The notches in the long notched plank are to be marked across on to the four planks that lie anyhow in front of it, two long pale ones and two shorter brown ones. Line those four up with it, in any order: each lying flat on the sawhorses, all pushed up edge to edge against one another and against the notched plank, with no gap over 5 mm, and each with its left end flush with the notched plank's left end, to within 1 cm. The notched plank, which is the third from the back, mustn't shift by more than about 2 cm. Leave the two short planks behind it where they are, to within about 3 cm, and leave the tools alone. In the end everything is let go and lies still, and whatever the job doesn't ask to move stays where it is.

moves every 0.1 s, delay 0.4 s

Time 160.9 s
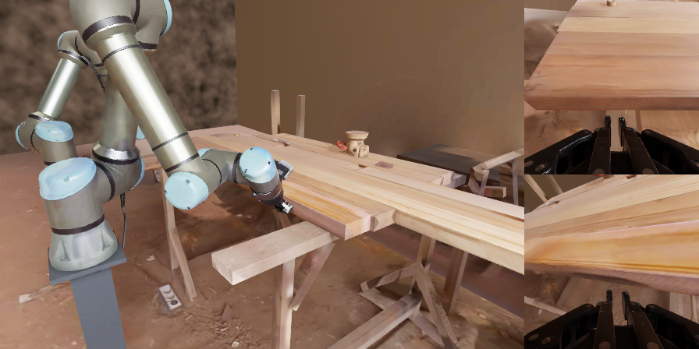C520 R510609474520568571576535445029 L371620681556576532555494417025

R499488497 L496488499
R498488497499500500529 L497488499500500500529
R498487497499500500529 L496487498500500501529
R497483496500500500527 L496484498500500501529
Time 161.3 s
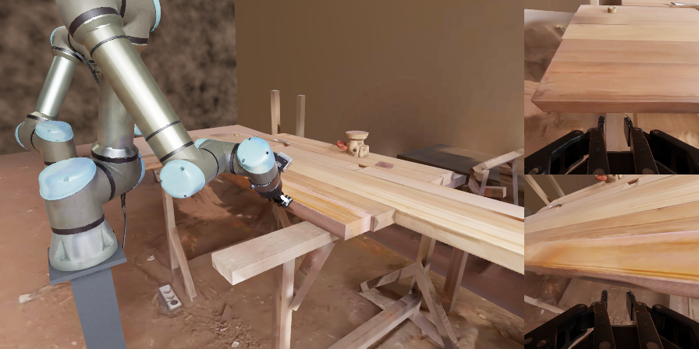C520 R509603473520568571576535445029 L370615681556576532556494417029

R498484496500500500514 L495484499500500500517
R498483497 L496484499500500500505
R498483497 L495484499
R497483497 L496484498
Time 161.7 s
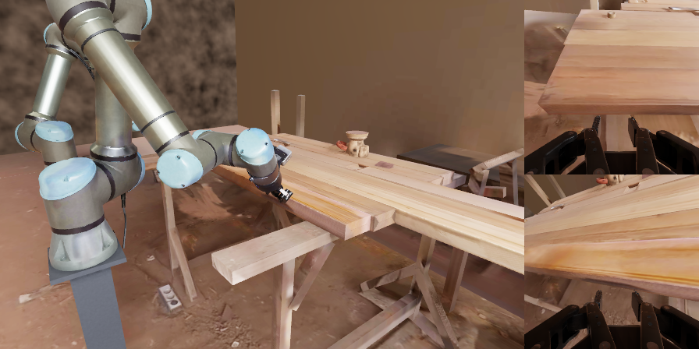C520 R508598472520568570576534445058 L369610680556577532556495417054

R498488497 L497489499
R498489497500500500529 L496488499500500500529
R498488497500500500529 L496488499500500500529
R498483496500500500527 L496483499500500500529
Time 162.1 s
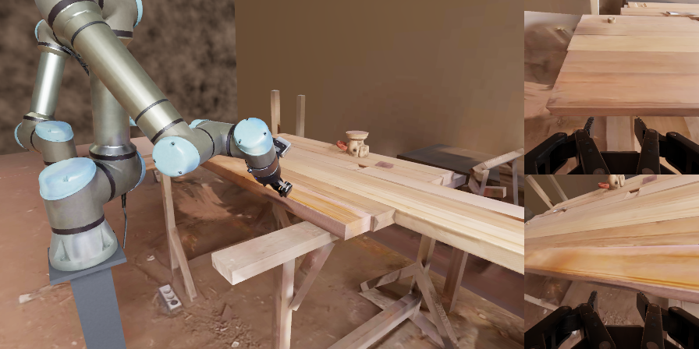C520 R508593471520568570576534445058 L368605680556577532556495417058

R498483497500500500514 L496483499500500500517
R497483496 L496483499500500500505
R497484497 L496483499
R497483497 L496484499
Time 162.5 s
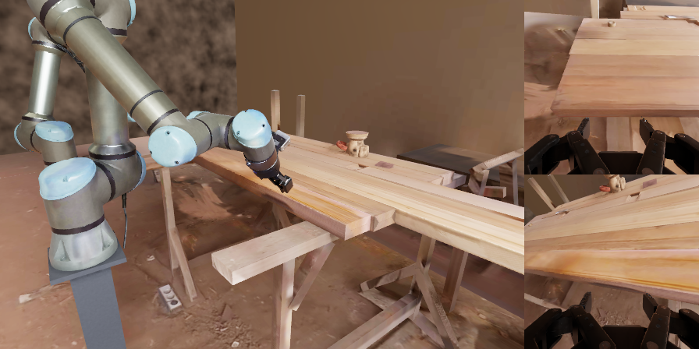C520 R507589470520568570576535445081 L367600680556577532555495417077

R498488498 L496488499
R499494498 L498494500
hold
hold
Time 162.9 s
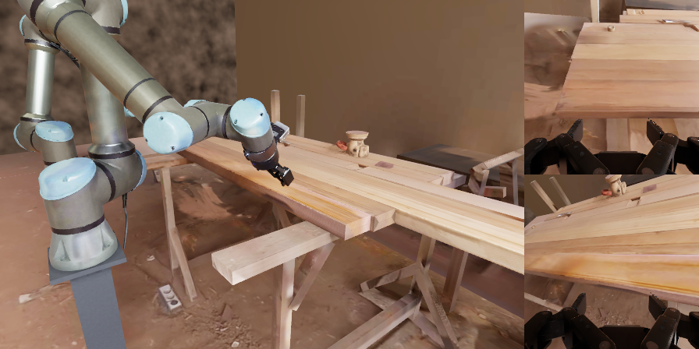C520 R506582469520568570576535445087 L366594679556577532555495417088

hold
hold
hold
hold
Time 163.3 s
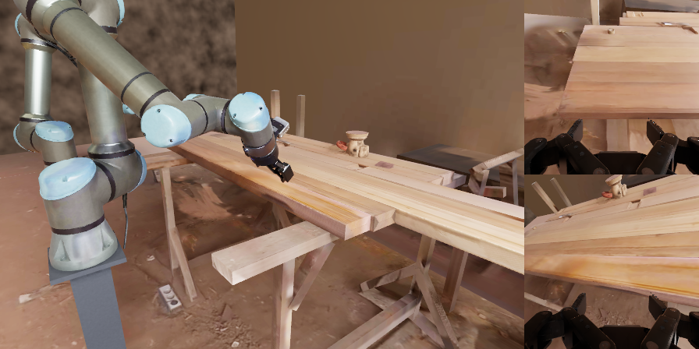C520 R506580468521568570576534445087 L366592679556577532555495417088

hold
hold
hold
hold
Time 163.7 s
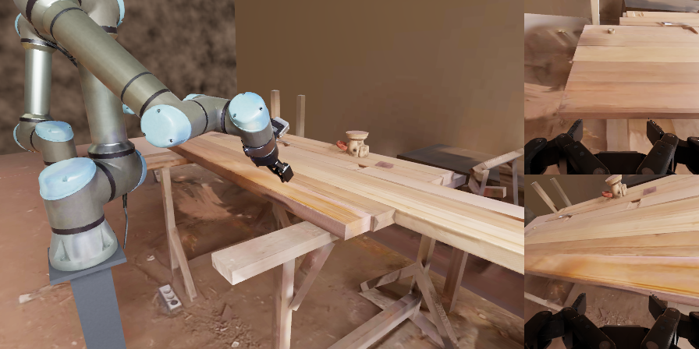C520 R506581468520568570576535445087 L366592679556577532555495417088

hold
hold
hold
hold
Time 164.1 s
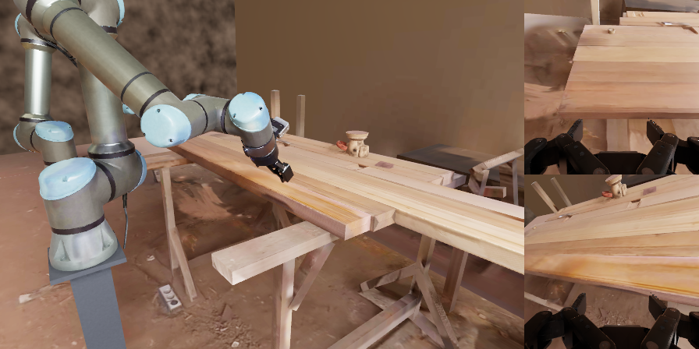C520 R506580468520568570576535445087 L365592679556577532555495417088

done
